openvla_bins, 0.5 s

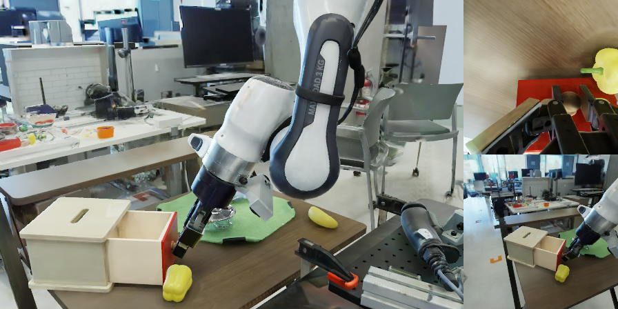R -92 170 758, -46 84 29, -8 29 -95, 24. Camera 448, 0 -95 -30

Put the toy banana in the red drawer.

154 113 126 128 131 128 154
